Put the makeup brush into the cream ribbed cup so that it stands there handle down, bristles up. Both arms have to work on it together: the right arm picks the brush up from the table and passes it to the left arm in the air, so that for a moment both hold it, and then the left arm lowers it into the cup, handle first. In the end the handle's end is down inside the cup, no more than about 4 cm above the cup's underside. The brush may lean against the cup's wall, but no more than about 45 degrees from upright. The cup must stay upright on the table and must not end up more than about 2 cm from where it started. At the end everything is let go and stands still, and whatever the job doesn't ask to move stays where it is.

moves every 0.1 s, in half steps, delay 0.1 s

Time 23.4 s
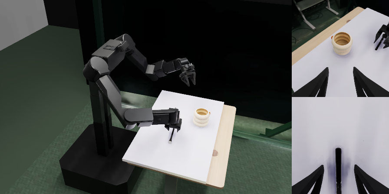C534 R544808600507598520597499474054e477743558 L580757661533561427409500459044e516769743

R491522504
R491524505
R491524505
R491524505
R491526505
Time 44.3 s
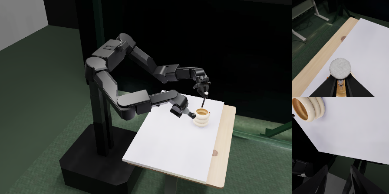C534 R547757584503582557442548435041e472710543 L596756619520560423403501476012e535754707

L496500495
L496500495
L496502495
hold
hold
hold
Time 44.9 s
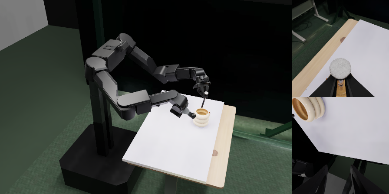C534 R547757584503582557442548435041e472710543 L595756618520559422403500476012e535754707

hold
L500530500
L500560500
L498572505507500502490
L494582507508500503490
L500576504
L499576509506500500490
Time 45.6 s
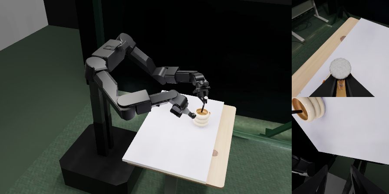C534 R547757584503582557442548435041e472710543 L596766617520557420403499475012e533756707

L500562511507500502490
L500552511507500502490
L502542510506500498490
L500542511506500500490
L501542513506500500490
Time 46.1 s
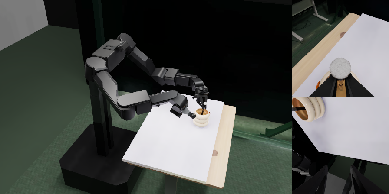C534 R547757584503582557442548435041e472710543 L596776616520557420403499475012e532758707

L501538513506500500490
L501534513506500500490
L501532513506500500490
L501532513506500500490
L501532513507500497490
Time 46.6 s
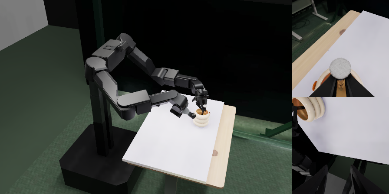C534 R547757584503582557442548435041e472710543 L596780616519557420403498475012e532758707

L501526513508500499490
L501520513
L501514513
L500512511
L502510510
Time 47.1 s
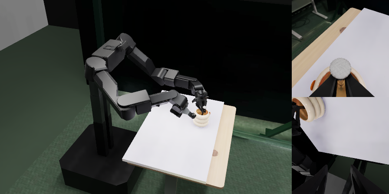C534 R547757584503582557442548435041e472710543 L595783616519558421403499475012e532758707

L502510510
L502510510
L502508512
L504504509
L501500504
hold
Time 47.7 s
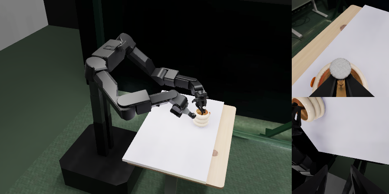C534 R547757584503582557442548435041e472710543 L596784618520559422403499475012e532758708

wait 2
L500500500500500500525
L498500501500502500525
L493486515501502502520
L492472531
L490440553
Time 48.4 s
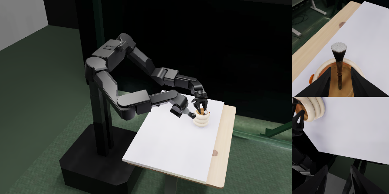C534 R547757584503582557442548435041e472710543 L594784619518562424403499476035e531759710

L488424571495498498500
L487414580493498494500
L484412577492498495500
L491442544494498496500
L499472513496500495500
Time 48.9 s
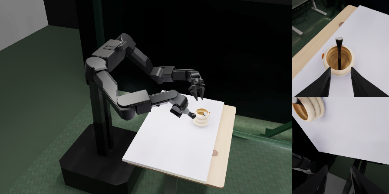C534 R547757584503582557442548435041e472710543 L590769636518561423403499476035e528763721

L498492494
L498494494
L498494494
L500494494
L500494496
L499494498
L499496498
L499496496
L499496498
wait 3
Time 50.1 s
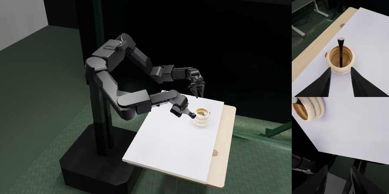C534 R548757584503582557442548435041e472710543 L591767638519560423403500476035e527763723

hold
hold
hold
hold
hold
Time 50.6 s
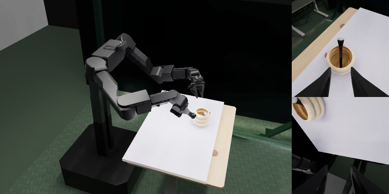C534 R548757584503582557442548435041e472710543 L591767638519560423403500476035e527763723

hold
hold
hold
hold
hold
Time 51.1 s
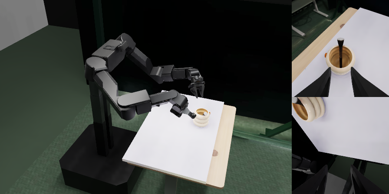C534 R548757584503582557442548435041e472710543 L591767638519560423403500476035e527763723

done
